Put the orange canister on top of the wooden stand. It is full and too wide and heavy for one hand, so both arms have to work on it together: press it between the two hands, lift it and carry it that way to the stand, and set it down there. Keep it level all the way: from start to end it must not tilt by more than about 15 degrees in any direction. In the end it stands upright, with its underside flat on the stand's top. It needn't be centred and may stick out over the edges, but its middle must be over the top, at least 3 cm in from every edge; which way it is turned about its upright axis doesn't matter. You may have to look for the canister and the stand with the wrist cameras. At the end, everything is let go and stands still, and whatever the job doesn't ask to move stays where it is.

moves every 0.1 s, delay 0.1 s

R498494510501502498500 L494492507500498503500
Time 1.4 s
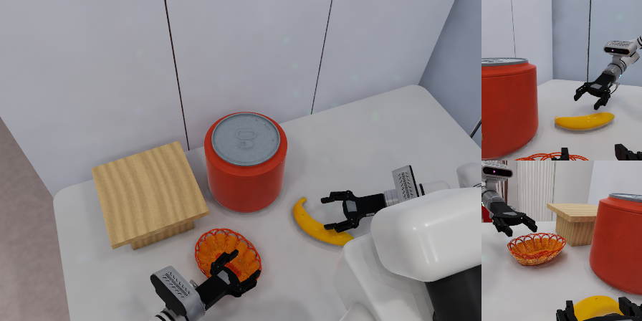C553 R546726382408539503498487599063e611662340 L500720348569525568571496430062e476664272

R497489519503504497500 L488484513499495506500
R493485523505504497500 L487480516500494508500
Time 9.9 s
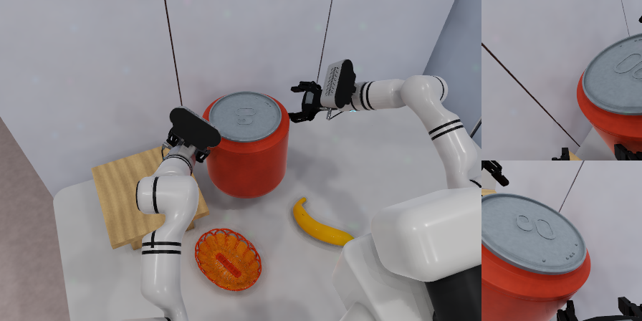C553 R526681435434557549526456586061e601655350 L469682406501558581583545467061e467653289

R476459489502495505500e503490512 L520454509506505497500
R469459484502495506500 L511456505507505498500
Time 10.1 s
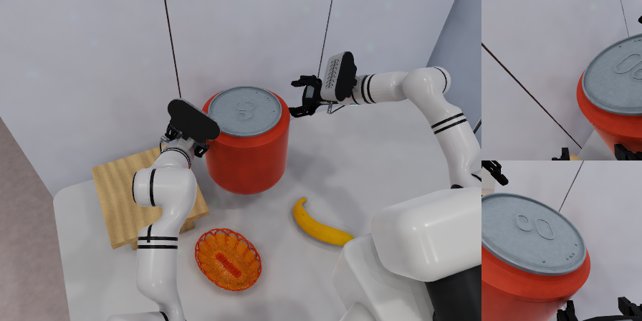C553 R526678435435558549526456586061e601654351 L469678406502559581583544466061e465651290

R461460479501496506500 L504459500507505498500
R452465474501495506500 L495465496506504497500
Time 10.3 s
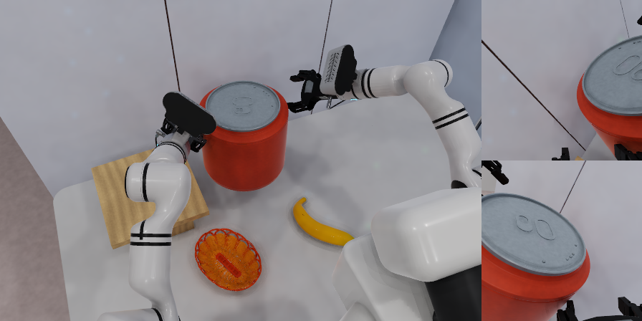C553 R524673434435557550526456586061e601652352 L466673405502558582582545466061e463649290

R448471471501495506500 L490471493505505497500
R453475472501495505500 L494475495505505497500
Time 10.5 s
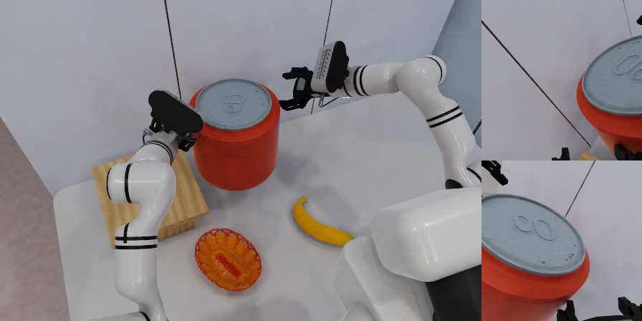C553 R517670430435557550527456586061e597651353 L460669402503558582582546465061e459647287

R452476471501495505500e489495501 L493479495505503497500
R450477470502496506500e489495501 L491480493505504497500
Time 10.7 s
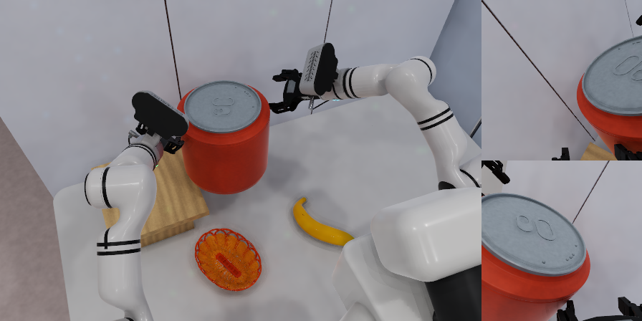C553 R513669428435558549526456586061e595651352 L455668400502558582582546465061e456646285

R452474472503495507500 L492481494505504496500
R451472473502495508500 L491481494505504496500e494497492
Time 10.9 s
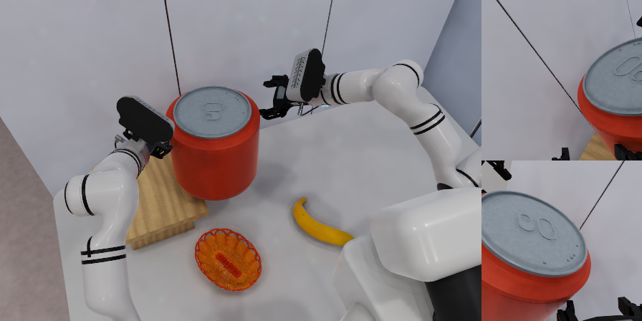C553 R507670424436559549526456586061e593650353 L450668397503558582581546464061e454645282

R448475471502496507500 L488483493505504497500e495497492
R449479471502496507500 L489486494504503496500
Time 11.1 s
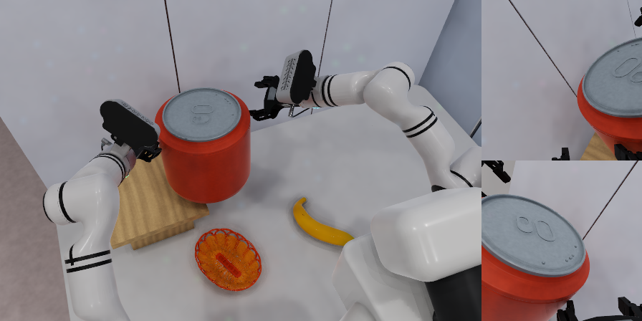C553 R500667420435558550527456585061e589649351 L443667393504557582581547464061e452644280

R450480470501495507500e488491502 L489486494504503496500
R449479470501495507500e488488505 L488485493505503497500
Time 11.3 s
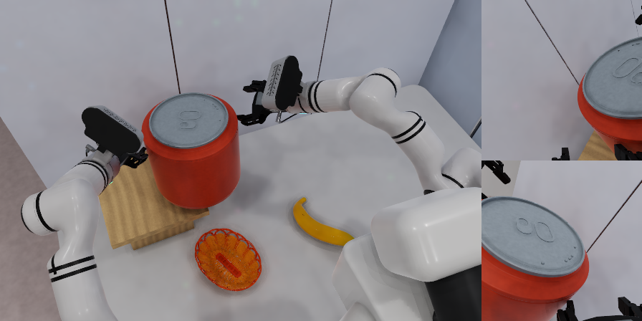C553 R496668418436558550527456586061e587649351 L438667390504558581581546464061e451643278

R453476473502495507500 L491484495505503496500
R451476473503496507500 L491486495504503496500
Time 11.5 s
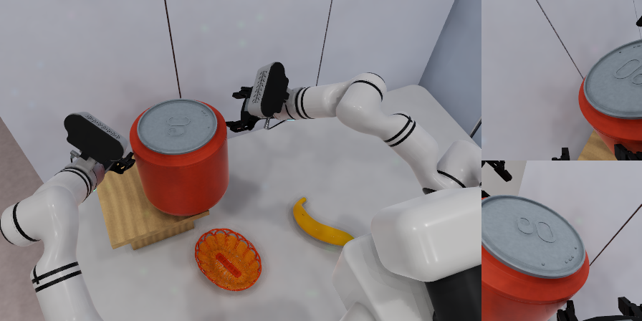C553 R489668414436558550527456586061e584646351 L431667387504557582581546464061e450641276

R447480471502495507500 L488486494504504497500
R453484472501494507500e488488502 L494489497504503497500
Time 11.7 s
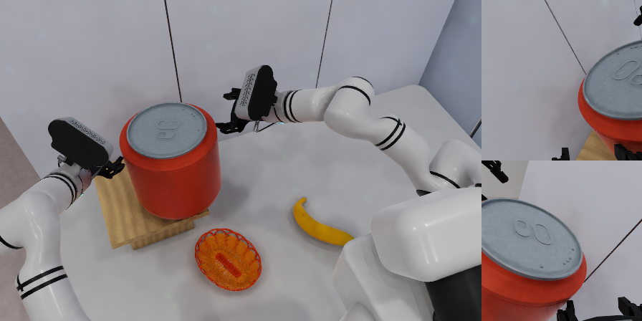C553 R484668412436558551527455585061e581645351 L427668384504558582581546463061e449640275

R464486476501495507500e496490505 L503491502505503496500
R475486483501495507500 L514494506505504496500
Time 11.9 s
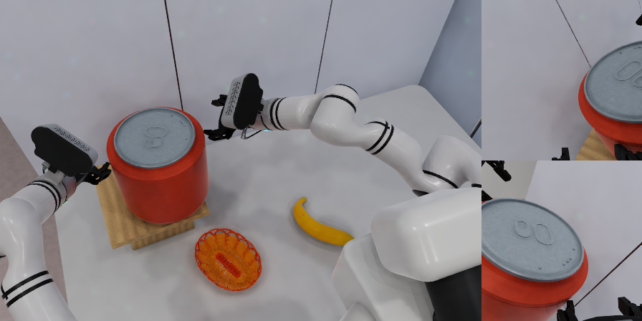C553 R479670409436558550527455585061e579643351 L421668382503557582580547464061e448639274

R479489484501495507500 L518497507504503495500
R481492484500496507500 L520497508504504496500
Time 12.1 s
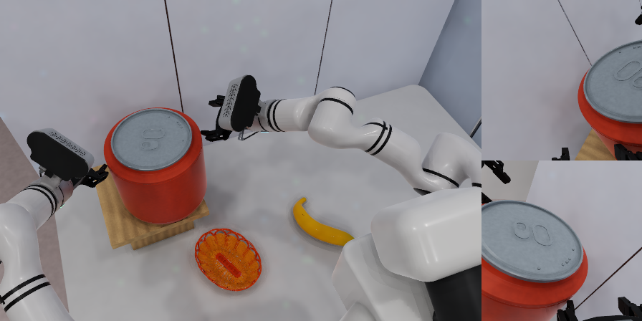C553 R478669409435557551527454585061e580643352 L421669382503557582581547465061e448640273

R482494483500496506500e505496506 L520499506503504496500
R485495482499496504500e507493510 L520500504501504496500
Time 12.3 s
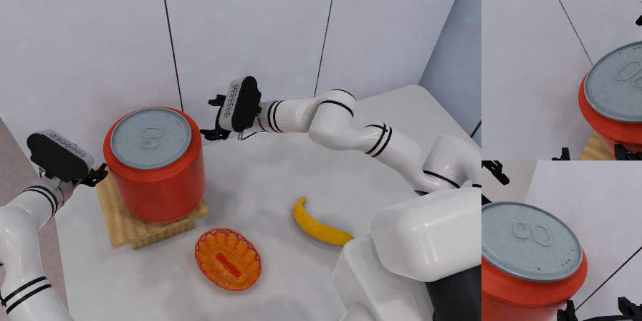C553 R478669410434555552528453584061e581643352 L420669382503555583581548466061e448640273

R491495482497496503500 L520501501500504496500
R493498484497497502500 L517502498499504497500
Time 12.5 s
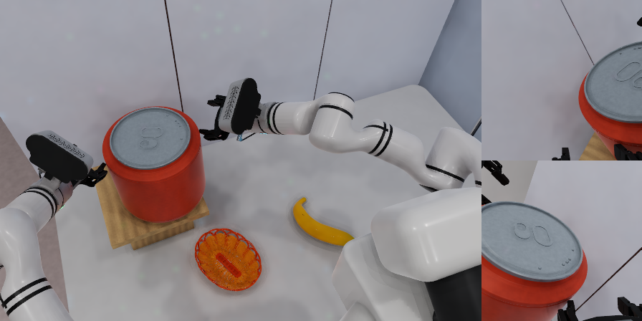C553 R478669410434554552528453584060e582642354 L420669382503555584581548467060e448640273

R494500486498497501500 L514503497499503498500
R496501488498497501500e506492509 L513504496498503498500
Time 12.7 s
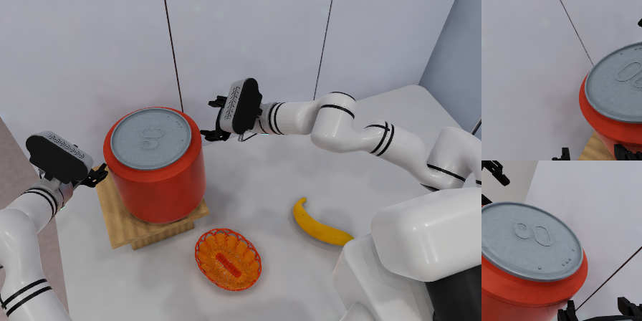C553 R478669409434555552528454584060e583642355 L420669382503555584582547466060e448641273

R496501488498498501500e507490511 L512504497498503498500
R498501491 L510504497499503498500
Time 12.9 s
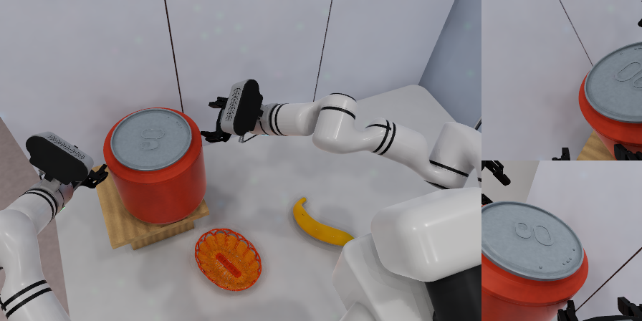C553 R478670408434555551528454585060e584640356 L421669381503555583582547466060e448641272

R498500494499498500500 L508505497499502499500
R499501496499499499500 L506506496
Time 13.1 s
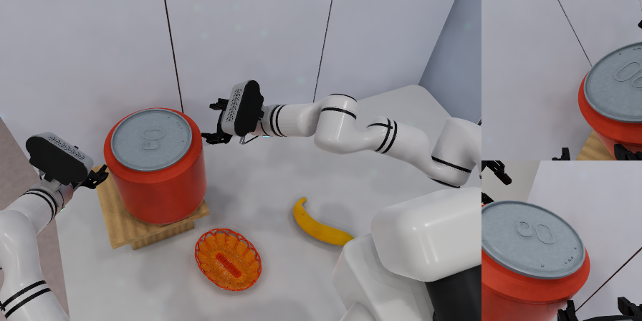C553 R479670408434555551527455585060e585639357 L421669381504555583581547466060e448640272

R500503498 L504506496498501499500
R500503499e502493505 L503506497
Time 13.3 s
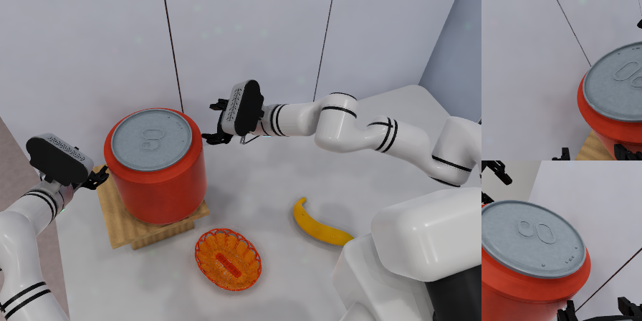C553 R479670408434556550527455585061e585639358 L421669381504555583581547465060e448641272

R500503499e502493505 L503505497
R500498500 L502502499
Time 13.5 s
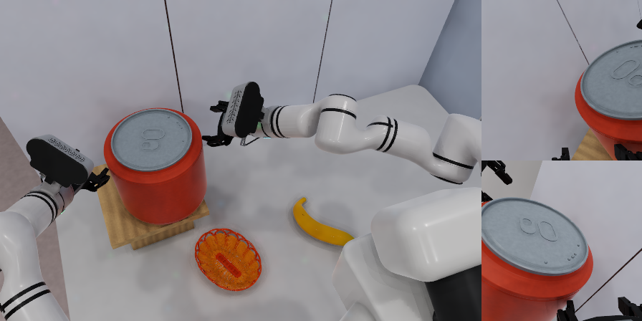C553 R479672407434556550526455586061e586638358 L421670380504556583582546465061e448641272

R499498501 L502502501
R497500500 L502503502
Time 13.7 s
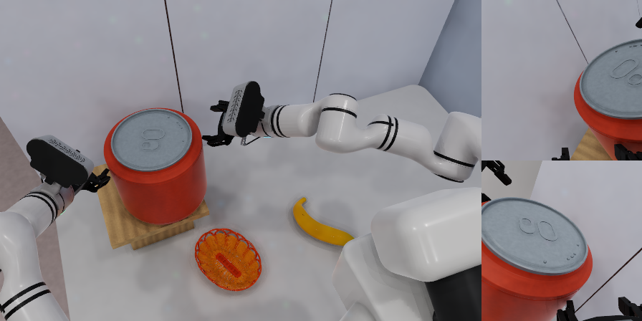C553 R479672407434556550526455586062e586638359 L421671380505556582582545464061e448640272

R500500500 L500500500
R500500500 L500500500
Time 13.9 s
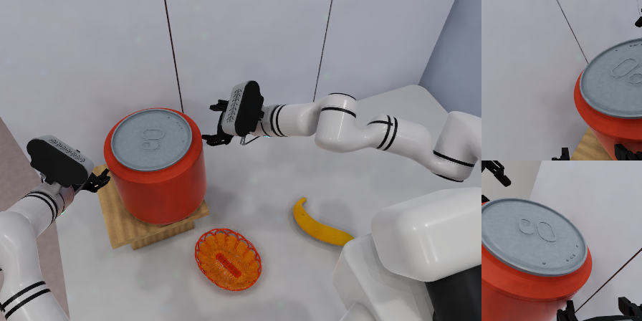C553 R479671408434556550526455586062e586638359 L421671380505557582582545464061e448640272

hold
hold
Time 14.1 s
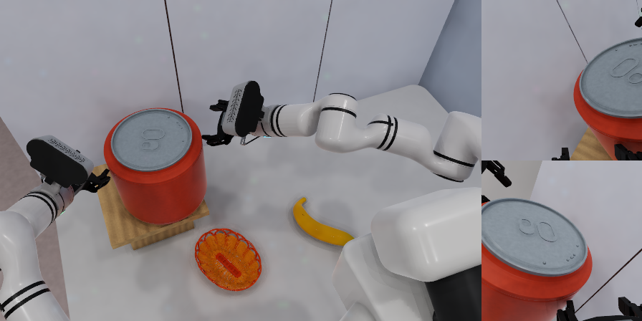C553 R479671408434556550526455586062e586638359 L421671380505557582582545464061e448640272

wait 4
R506499501 L495499496500499500500
R513498503500501499500 L490498493
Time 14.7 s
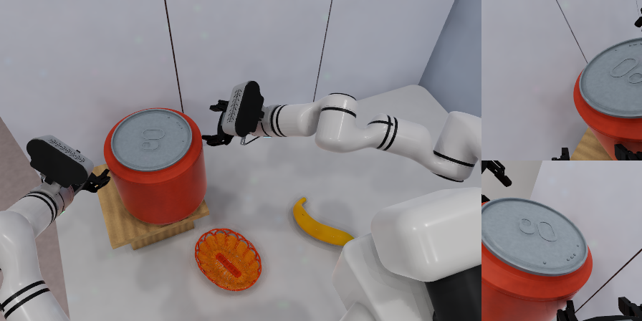C553 R479671407433556549526455586062e587638359 L421671380505556582582545464061e448640272

R522497503 L485496485499499501500
R526495500500502499500 L483494480
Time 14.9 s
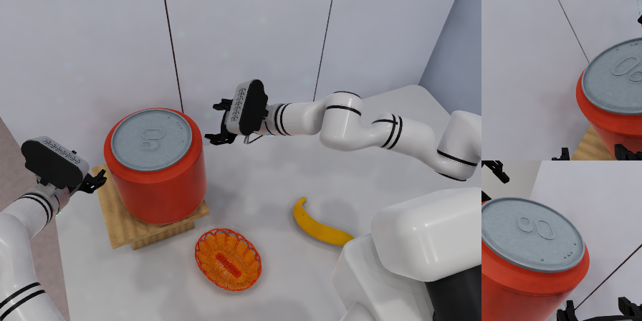C553 R481670408434556550526455585062e588638360 L419670378505556582582545464061e447639271

R529492497 L484491475
R528491495 L487491475
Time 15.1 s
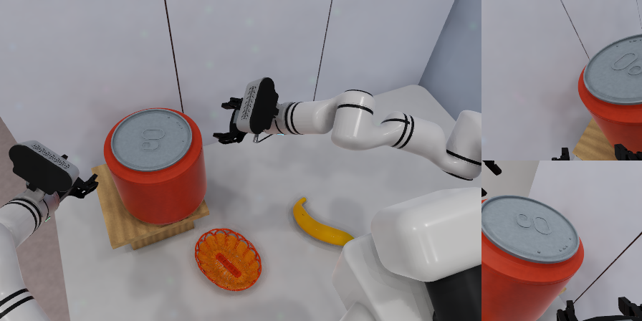C553 R486669407434556550526455585062e592639361 L416668374504557582582545464061e446638269

R522493497 L491493480500499501500
R518494497 L494493484
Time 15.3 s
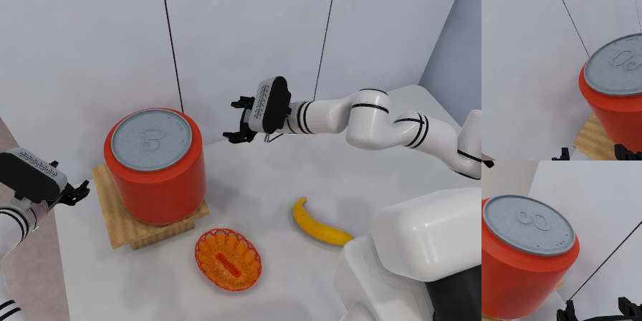C553 R492666405435556550527455585062e597639361 L414666369504557582582546465061e445637266

R515494496 L495495485
R513495496 L495495487
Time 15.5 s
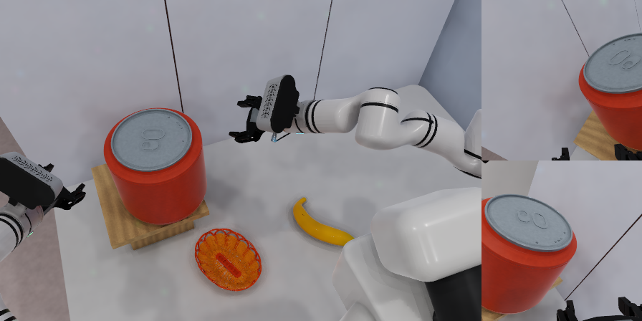C553 R495665404435556550527455585062e599639362 L413665366503557582582546465061e445637263

R512497497 L497496489
R509498498 L498497492
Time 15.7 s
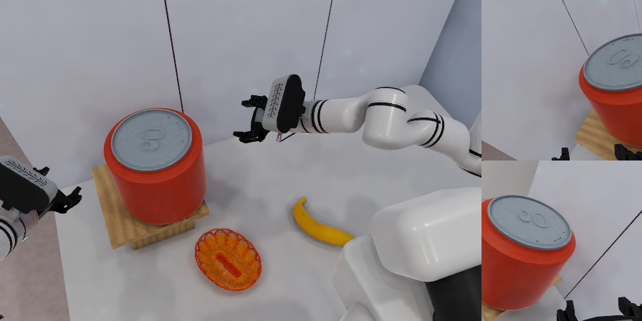C553 R496664403435556550527455585062e600639362 L412664364503557582582546465061e445636262

R507498499 L498498493
R506498498 L498497494
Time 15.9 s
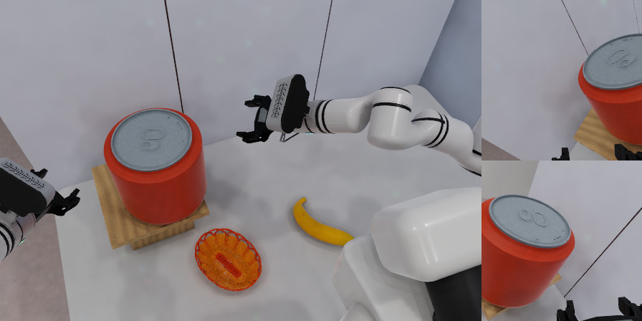C553 R498663403435557551527455585062e601640362 L412663363503557582582546465061e445636261

R506498498 L498498493
R507498498 L498498493
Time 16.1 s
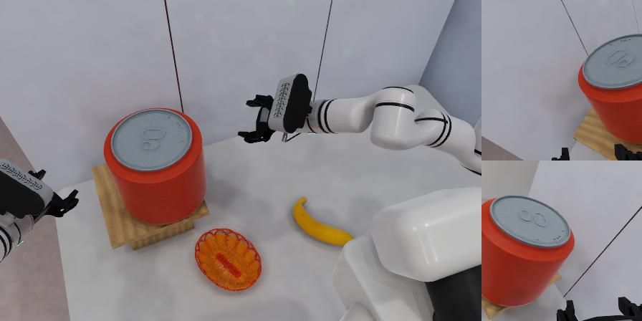C553 R499663402435557551527455585062e602639362 L412663362503557582582546465061e445636261

R507498498 L498498493
R505499499 L498498496
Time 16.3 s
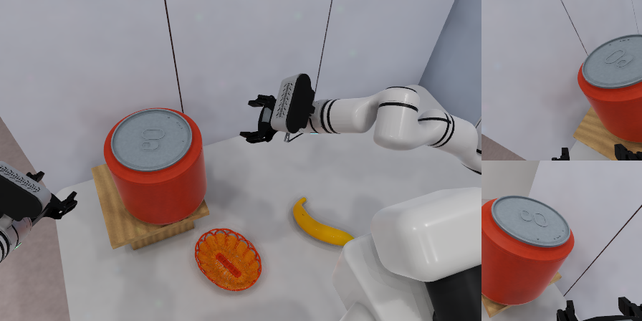C553 R500662402435557551527455585062e602639362 L412662360503557582582546465061e445635260

R503500501 L499500498
R502501501
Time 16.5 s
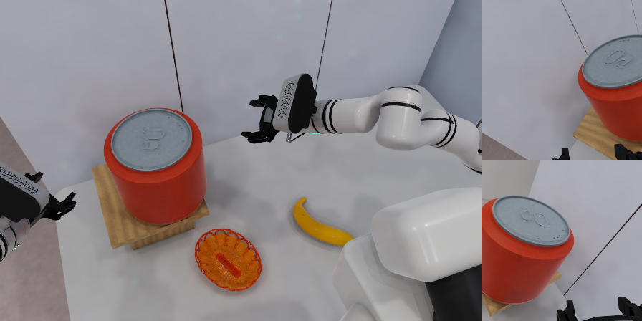C553 R500662402435557551527455585062e603639363 L411662360503557582582546465061e445635259

hold
hold
